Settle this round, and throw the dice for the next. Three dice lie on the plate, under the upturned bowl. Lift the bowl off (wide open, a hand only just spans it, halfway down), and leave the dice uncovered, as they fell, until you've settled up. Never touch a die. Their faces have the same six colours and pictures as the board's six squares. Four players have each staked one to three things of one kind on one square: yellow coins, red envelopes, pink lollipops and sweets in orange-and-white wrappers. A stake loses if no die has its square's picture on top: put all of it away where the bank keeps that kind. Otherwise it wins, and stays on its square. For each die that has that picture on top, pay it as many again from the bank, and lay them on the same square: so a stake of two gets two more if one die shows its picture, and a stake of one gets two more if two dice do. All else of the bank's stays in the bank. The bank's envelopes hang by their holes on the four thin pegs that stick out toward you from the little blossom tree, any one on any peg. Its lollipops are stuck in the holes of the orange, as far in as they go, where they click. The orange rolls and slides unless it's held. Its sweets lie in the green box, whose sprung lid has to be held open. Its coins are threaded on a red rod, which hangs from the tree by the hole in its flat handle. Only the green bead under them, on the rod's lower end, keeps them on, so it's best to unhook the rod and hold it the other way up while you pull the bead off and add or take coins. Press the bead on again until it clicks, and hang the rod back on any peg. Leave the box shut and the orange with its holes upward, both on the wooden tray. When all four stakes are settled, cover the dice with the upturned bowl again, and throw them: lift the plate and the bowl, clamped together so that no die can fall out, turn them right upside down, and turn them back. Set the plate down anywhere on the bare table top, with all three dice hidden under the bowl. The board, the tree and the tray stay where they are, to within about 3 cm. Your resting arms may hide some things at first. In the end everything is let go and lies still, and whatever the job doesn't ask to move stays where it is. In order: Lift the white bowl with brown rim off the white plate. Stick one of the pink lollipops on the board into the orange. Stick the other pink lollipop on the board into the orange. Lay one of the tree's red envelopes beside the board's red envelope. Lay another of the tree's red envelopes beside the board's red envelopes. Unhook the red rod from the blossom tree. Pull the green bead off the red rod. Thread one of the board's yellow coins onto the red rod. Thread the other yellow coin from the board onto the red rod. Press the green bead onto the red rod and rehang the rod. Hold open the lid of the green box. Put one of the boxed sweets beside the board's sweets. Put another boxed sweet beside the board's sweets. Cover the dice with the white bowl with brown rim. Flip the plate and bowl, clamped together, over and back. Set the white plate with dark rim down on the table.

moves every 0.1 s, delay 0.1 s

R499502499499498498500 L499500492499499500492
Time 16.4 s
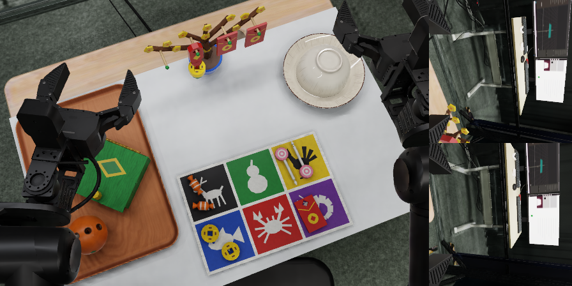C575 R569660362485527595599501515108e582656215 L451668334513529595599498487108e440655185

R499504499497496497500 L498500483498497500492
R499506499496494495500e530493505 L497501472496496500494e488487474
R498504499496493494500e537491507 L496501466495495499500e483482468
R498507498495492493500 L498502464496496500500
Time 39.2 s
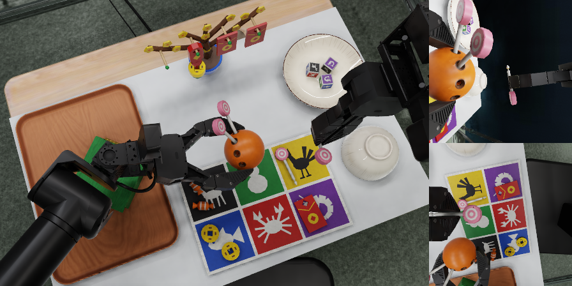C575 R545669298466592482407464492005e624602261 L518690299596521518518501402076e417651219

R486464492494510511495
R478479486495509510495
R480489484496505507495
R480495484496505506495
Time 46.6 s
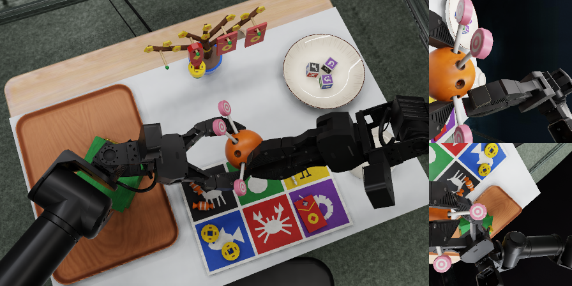C575 R520678289415552488450432554019e629615246 L519689298596521517517501402076e417651219

R514497503491515495500 L498502502
R510499499491515495500 L499501501
R511499499491515495500
R511499499490516496500
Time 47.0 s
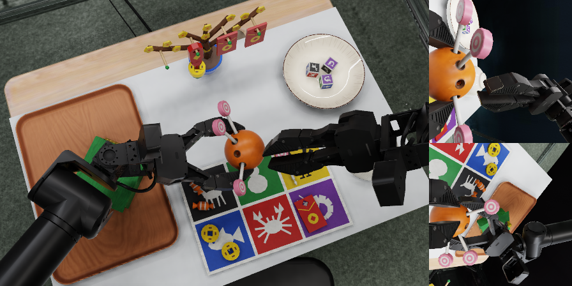C575 R525677292418558499458441569021e635608240 L518689298596521517518501402076e417651219

R511500500490517496500
R510500499490516495500
R510499499491516495500
R510499500491516495500
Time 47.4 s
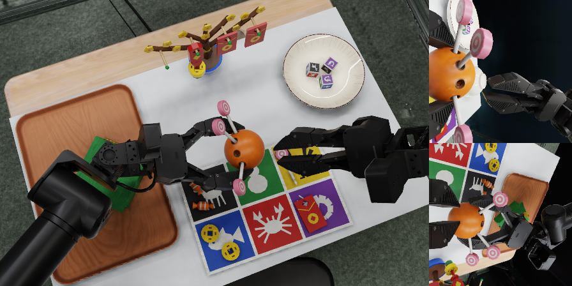C575 R531678294426566512475455586021e640601234 L518689299596521518518501402076e417651219

R509500499490516495500
R506503500491516495500
R504505500492515495500
R501508498491515496500
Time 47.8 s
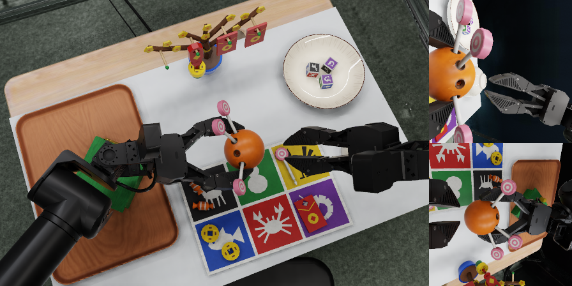C575 R535680295436574520494469595021e641598232 L518689299596521518518501402076e417651219

R499509498491516496500
R498509498491516495500
R498509498491515495500
R497509498492515496500
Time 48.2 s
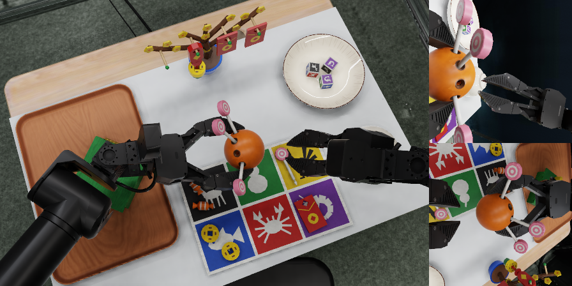C575 R536685295448582525516481597021e638603237 L518689299596521518518501402076e417651219

R498509498492515496500
R498510498491515495500
R499511500491515495500e479532516
R499510500491515496500e476534513
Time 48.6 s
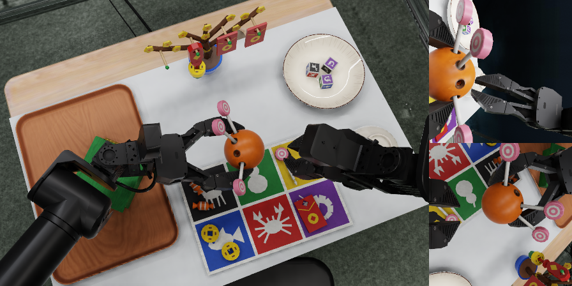C575 R537689296462589526537489592021e631612244 L518689299596521518518501402076e417651219

R499512497490516496500
R500513498490516495500
R499513499490516495500
R499513498490516496500e481509516
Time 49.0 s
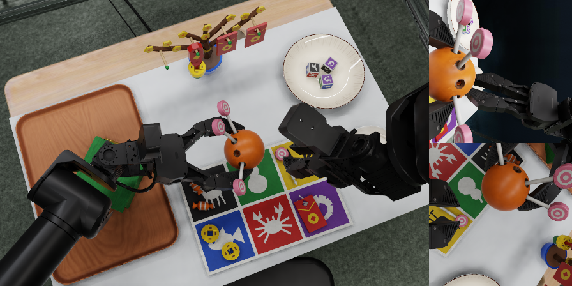C575 R538694296475594522558496581021e621623249 L518689299596521518518501402076e417651219

R500514497490516496500e487501516
R504514499491516494500
R501513498490516494500
R501513497490515495500
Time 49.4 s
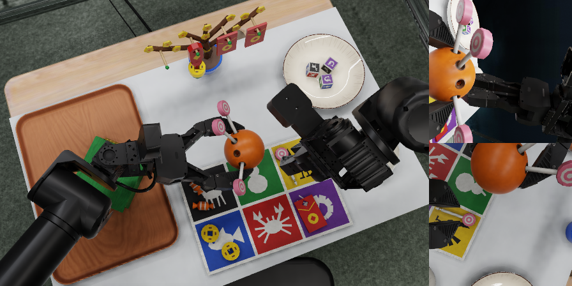C575 R539699296486598516574500567021e615626254 L518689299596521518518501402076e417651219

R501512498492513496500
R501509497494510497500
R500507497495508497500
R501507497494509497500e495495510
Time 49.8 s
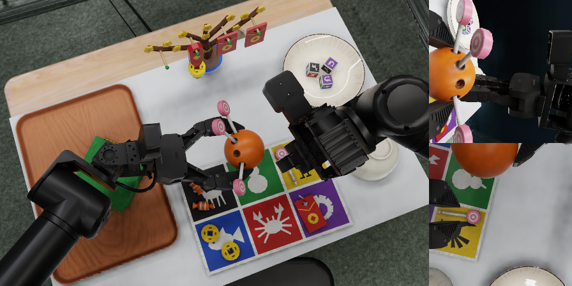C575 R540703296495600508586500551021e610627258 L518689299596521518518501402076e417651219

R500507497494509497500e496493511
R502504499496505497500
R500504498497504498500
R500504498497505499500
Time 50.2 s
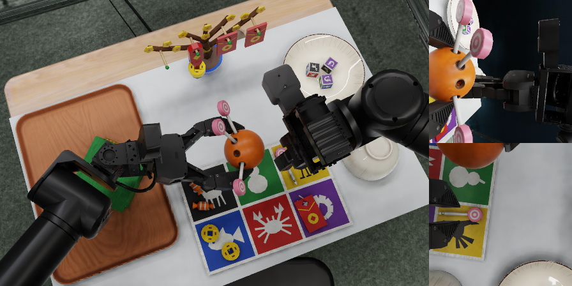C575 R540705296499600503591499542021e608626260 L518689299596521518518501402076e417651219

R500503496497503499500e500494505
R500502496e502494505
R501500498
R501500498
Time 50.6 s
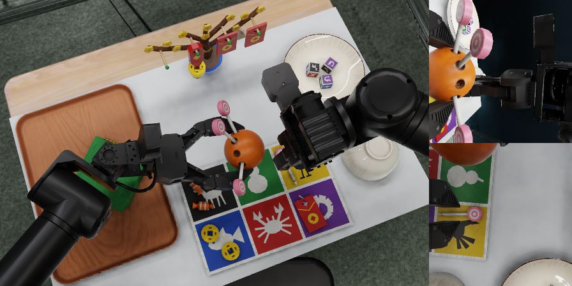C575 R540706296501600501592499540021e608625262 L518689299596521518518501402076e417651219

R501500497
R500500497
R500500498
hold
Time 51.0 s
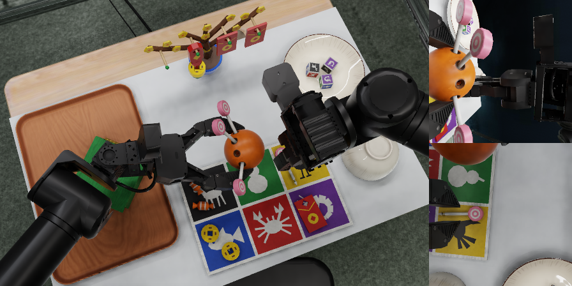C575 R540706296500600500592499540021e608625262 L518689299596521518518501402076e417651219

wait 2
R500504499
R500509499
R501515500
R501517499
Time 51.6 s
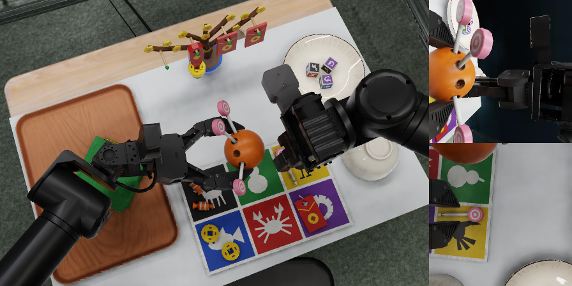C575 R540709295500600500592500540021e608625262 L518689299596521518518501402076e417651219

R501516499e499499502
R501510499e500496503
R503507503
R502507504
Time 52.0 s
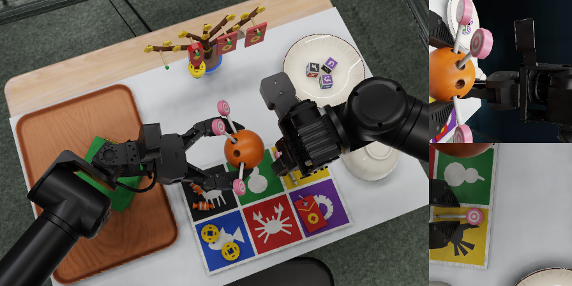C575 R540713295500600500592500540021e607625262 L518689299596521518518501402076e417651219

R501508502
R500509500
R501507499
R500506500
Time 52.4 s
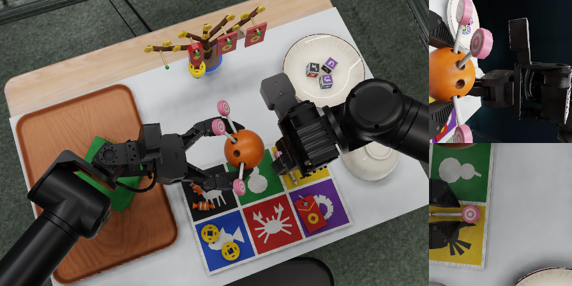C575 R540715295500600500592500540021e606626262 L518689299596521518518501402076e417651219

R500506501
R500505500
R501503500
R500502500500499500479
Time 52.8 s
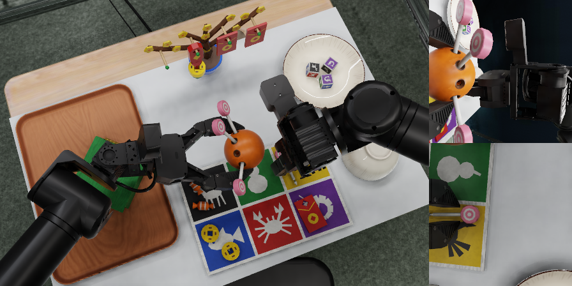C575 R540717295500600500592500540021e606626262 L518689299596521518518501402076e417651219

R501502500500499500479
R501501501501500500486
R501501502501500500495
R500501500500500500495
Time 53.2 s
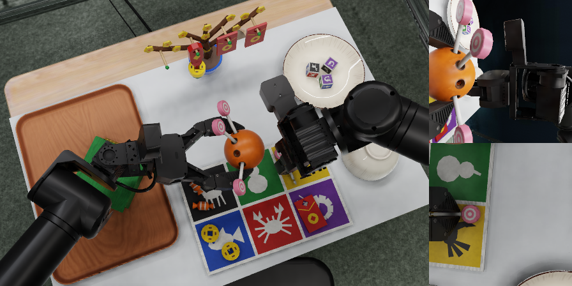C575 R540717295500600500592500540005e606626262 L518689299596521518518501402076e417651219

R500501500500500500495
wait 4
R500493500
R500486500
R498473500502496503495
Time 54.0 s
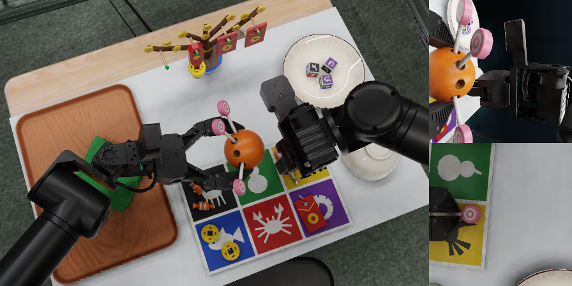C575 R540715295501600500592500540005e608625261 L518689299596521518518501402076e417651219

R498465502504492505495
R498465502506489508495
R497467502507486510495
R500469503508485509495
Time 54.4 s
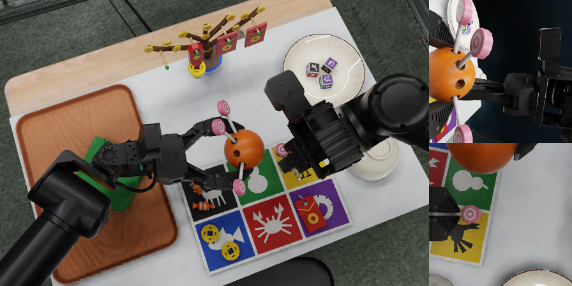C575 R539703294489599506584506554005e614620260 L518689299596521518518501402076e417651219

R500468504509485509495
R500468503509485509495
R500469502508485509495
R500470501508485509495
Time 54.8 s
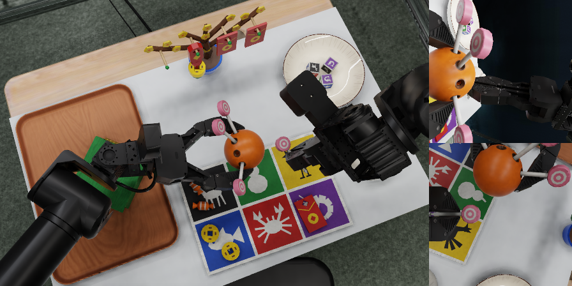C575 R538690295473595512568510573005e623613255 L518689299596521518518501402076e417651219

R501470501508486509495
R501469500508486508495
R500470500509485508495
R499470500509485509495
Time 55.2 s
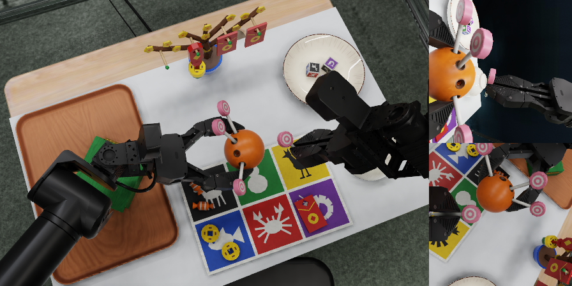C575 R538678296457589514549510587005e632606247 L518689299596521518518501402076e417651219

R501471498508485509495
R497476498508485508495
R492481497508486508495
R483491493507485509495
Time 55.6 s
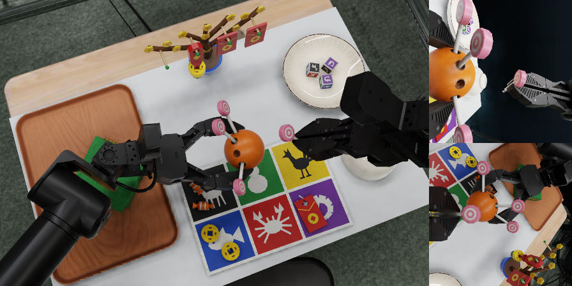C575 R535667296442580513527504596005e638599239 L518689299596521518518501402076e417651219

R478498491506485509495
R474502489506485509495
R474502492507486509495
R473502491506485509495
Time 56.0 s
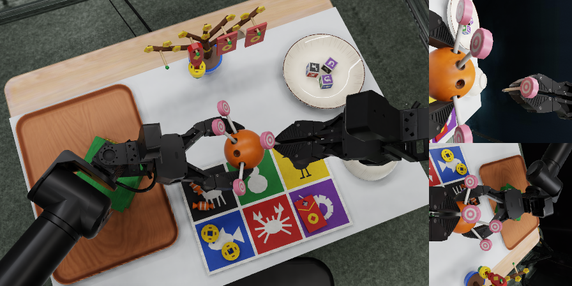C575 R525666293429570507505495600005e638600238 L518689299596521518518501402076e417651219

R473502492506485509495
R472502493506486509495
R473501492506486509495
R483501495503491505495e492518503
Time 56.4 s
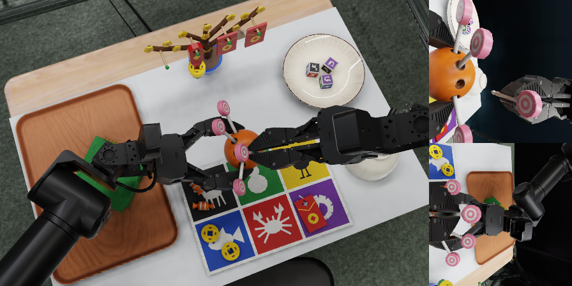C575 R513666289420559496484484597005e635607240 L518689299596521518518501402076e417651219

R487502497503493504495e491517503
R484499498505492506495
R484500497504492506495
R489500497502495504495
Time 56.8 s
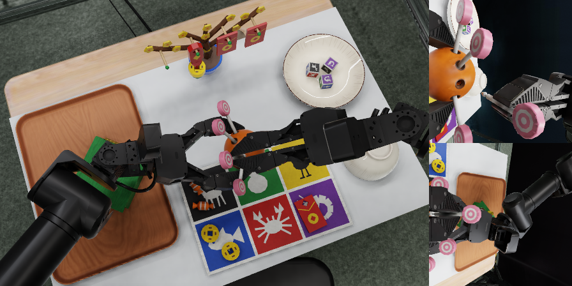C575 R508666288417554490474478594005e632613242 L518689299596521518518501402076e417651219

R493503499501496503495
R494505500502495502495
R494506501502496502495
R495503501502497502495
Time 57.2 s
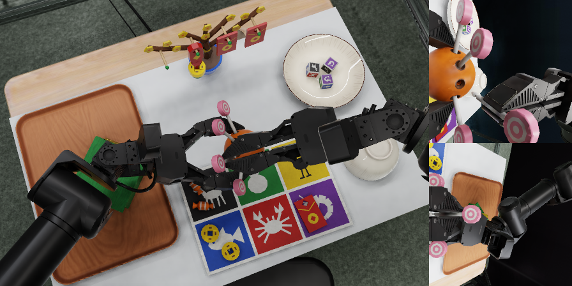C575 R505668288415551486469474592005e629617243 L518689299596521518518501402076e417651219

R499505501
R501506502
R502506502500499501495
R501502501
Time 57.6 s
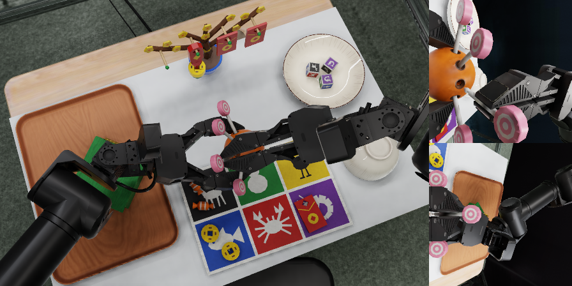C575 R505670289415551485468473591005e628618244 L518689299596521518518501402076e417651219

hold
hold
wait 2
R500501499
R501502500
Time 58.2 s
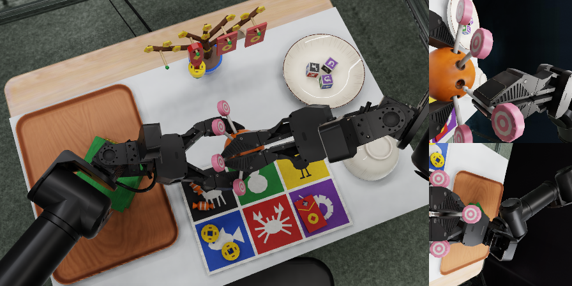C575 R505670289415550485468473591005e627619244 L518689299596521518518501402076e417651219

R503505502
R504507503
R505509504
R505510504
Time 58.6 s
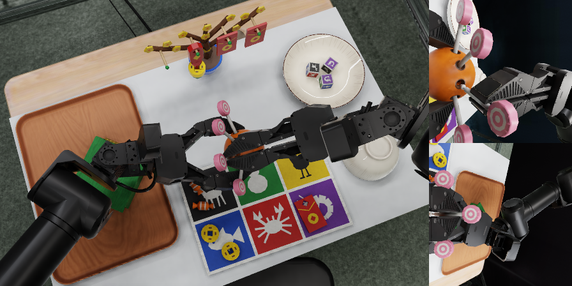C575 R507672290415550485468472590005e627620244 L518689299596521518518501402076e417651219

R505510504
R504509504
R504507503
R503506502
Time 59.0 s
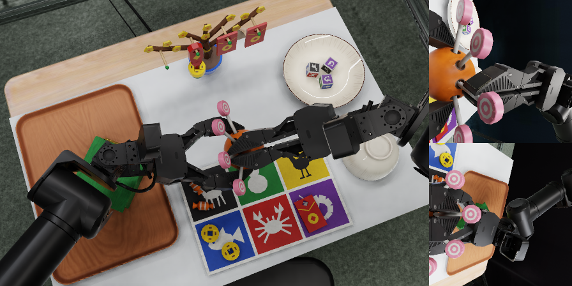C575 R508675291415550485468472590005e626621244 L518689299596521518518501402076e417651219

R504507503
R505509504
R504508504
R503506502
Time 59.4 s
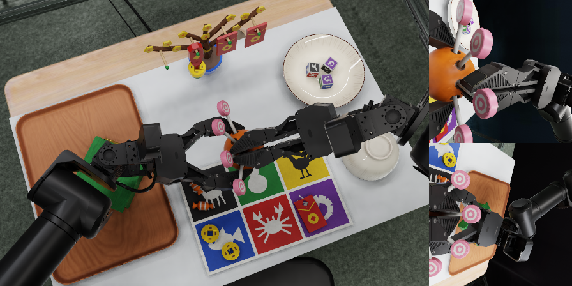C575 R509677292415549484467472590005e626621244 L518690299596522518518501402076e417651219

R503505502
R503505502
R503505502
R503505502
R503505502
R503505502
R503504502
R503504502
R503505502
R503504502
R503504502
R503504502
R503504502
R502504502499501498514
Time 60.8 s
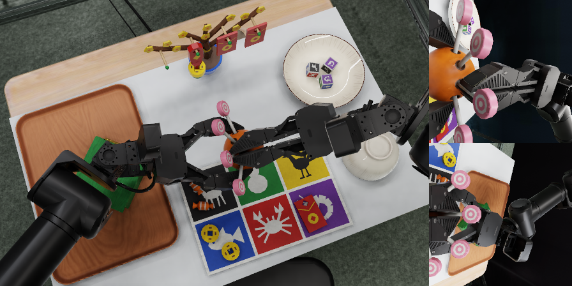C575 R509677292414549484467472590005e625622244 L518690299596522518518500402076e417651219

R502503501499501498511
R506497501500501499508
R511491502
R518488509503502500500 L493503499499498501490
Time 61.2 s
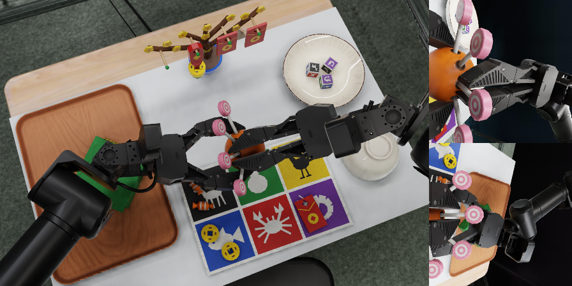C575 R511676292415550484467473591015e627620244 L519689298596521517518501402076e416651218

R522487514505503500500 L487504497498496502490
R517491520508504499540 L477507491496492504490
R508494522511505500540 L470509486496489505490
R503495518510504501540 L472509485496491505490
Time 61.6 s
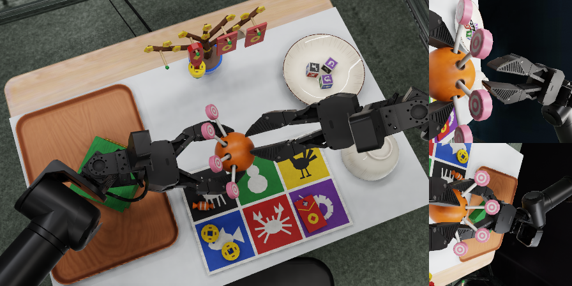C575 R517673300415552495473463589043e630617242 L510690296593525527528499404076e410647212

R503497516510504500539 L473508485496492505490
R504499520511505500527 L469508485496490506490
R503498518511504500516 L467510484495490506490
R503498519511504500505 L468509483495490505490
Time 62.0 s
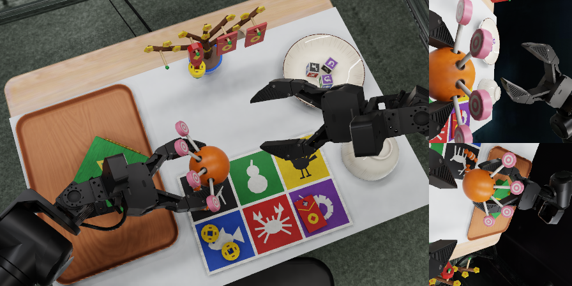C575 R518673307415552509478449583080e630616241 L499692290587532538541495409076e401638201

R503498520511505500500 L466509483496489506490
R504498520511505500500 L467509482496490506490
R503498519511504500500 L468509482495490506490
R503498520512505500500 L467509483495489506490e488473479
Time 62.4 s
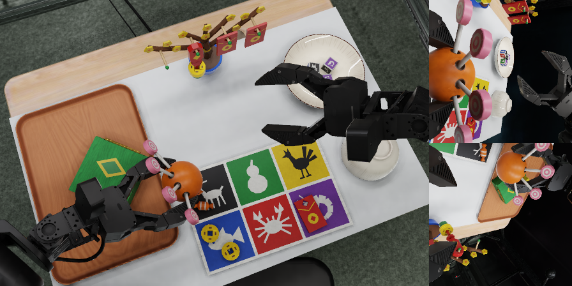C575 R520673316416549523483436575081e630617241 L485694284577541549556494418076e393627193

R502498519511505501500 L468509483496490505490e490474479
R502499518510504501500 L466510483495490506490
R502499520511504500500 L465510482495490506490
R502498519511505500500 L467508482496490506490
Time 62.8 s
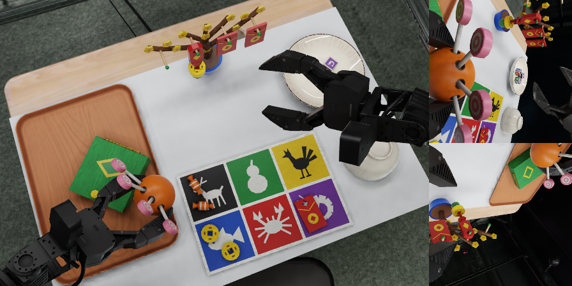C575 R521673324418544535488425565081e630618241 L474696279567547557567493426076e389617187

R502498519511505500500 L467509482495490506490
R502498520511505500500 L467508482495490506490
R502498520511505501500e493512498 L467508483496490506490e505481475
R502499519511504501500e492513498 L466508483496490506490e508483473
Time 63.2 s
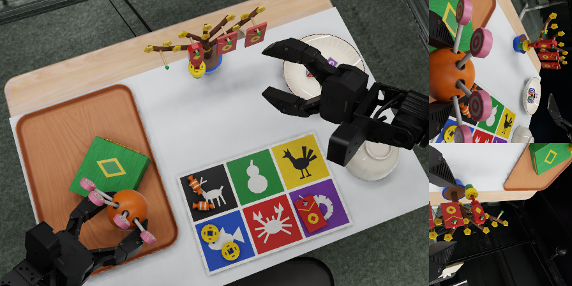C575 R522672333421536550493414551081e627621241 L460698271553556564579494439076e388607179

R503500518511505500500 L464509483495489506490
R503499518511505500500 L466509483495490506490
R501505514511505501500 L467511482496490506490
R501511513512506500500 L466512483496489506490
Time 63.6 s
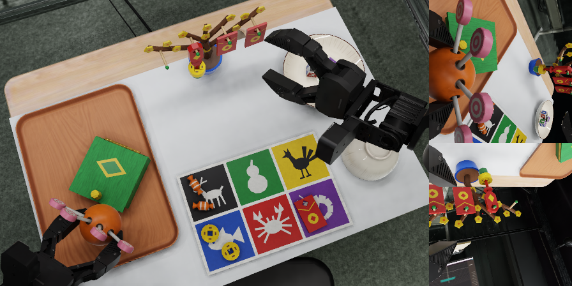C575 R523673341425525561497406535081e624626240 L446700265538563568588497453076e391601170

R500513506509504500500 L472511486496492505490
R499518503511504500500 L481517490497495504490
R500524503514506500500 L486522493498496503490
R497521498508504500500 L492517494
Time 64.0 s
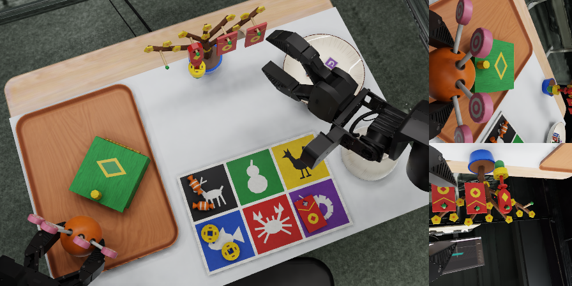C575 R524680344430512571499401516081e619632240 L438706261529567568592499462076e394600166

R498518499506503500500 L496513497
R500513504509504501500 L497513498
R498517501508504500500 L498513498
R498511500504502500500 L498509498
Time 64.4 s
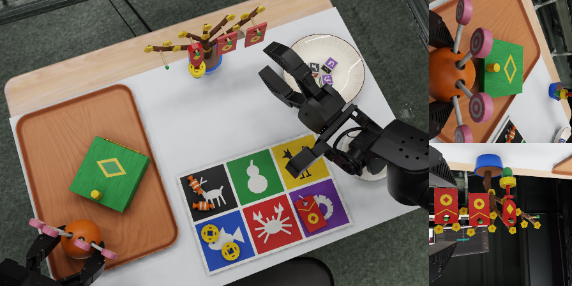C575 R524686344434504575499400505081e613638240 L438710261528567569593499463076e395603166

R498507503502501500500 L498506498e504504497
R498503507503501500500 L498505498e504503497
R496501508503501501500 L497505498
R497501508503501501500 L498505498
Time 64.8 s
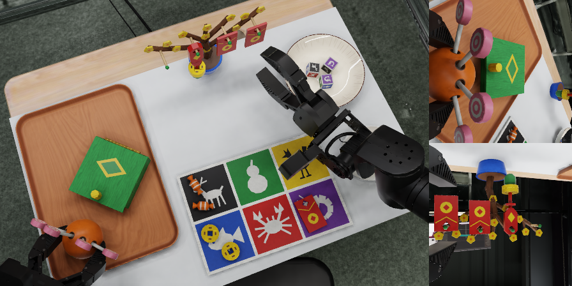C575 R523689346435502576500400502081e609640240 L438711261528567569593499463076e396604166

R498500505 L498505497
R497499505 L498504497
R496497507 L498504497
R497496506 L498504498
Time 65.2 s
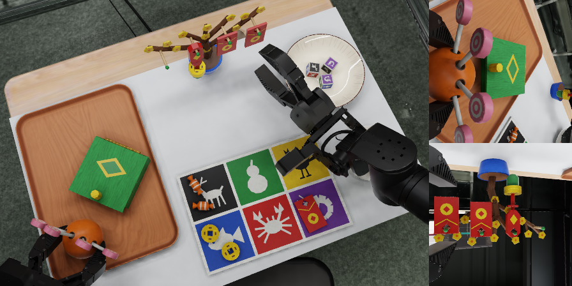C575 R522690348436501577500400501081e606641242 L438711261528567569593500462076e396605166

R498496504 L498503498
R499498502
R499497501
R499497501
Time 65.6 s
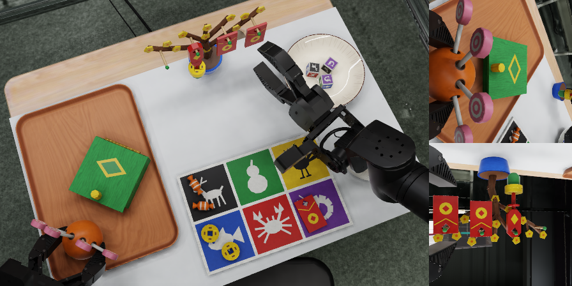C575 R522690349436501577500400500081e606641242 L437712260528567568593500462076e396605166

R499497501
R499497501
hold
hold
